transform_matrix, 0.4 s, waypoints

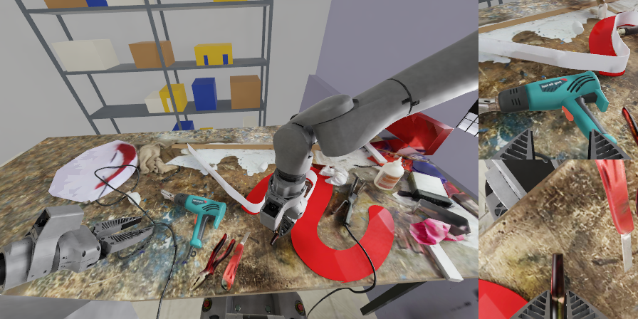R 189 -68 122, 1 0 -100, 57 82 1, 11. L 162 326 182, 68 -46 -58, -56 -83 0, 50. Base. Camera -103 25 629, 79 5 -62, 4 -100 -3
right matrix: -0.823 0.568 0.008 0.189 0.568 0.823 0.001 -0.068 -0.006 0.005 -1.000 0.122; gripper: 0.011
left matrix: 0.481 -0.558 0.677 0.162 -0.322 -0.830 -0.456 0.326 0.816 0.001 -0.579 0.182; gripper: 0.050
base: 0.000 0.000 0.000

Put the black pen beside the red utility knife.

right matrix: -0.978 0.207 0.012 0.166 0.207 0.978 -0.001 -0.007 -0.012 0.002 -1.000 0.095; gripper: 0.000
left matrix: 0.482 -0.558 0.675 0.161 -0.322 -0.830 -0.456 0.327 0.815 0.003 -0.580 0.183; gripper: 0.051
base: 0.000 0.000 0.001
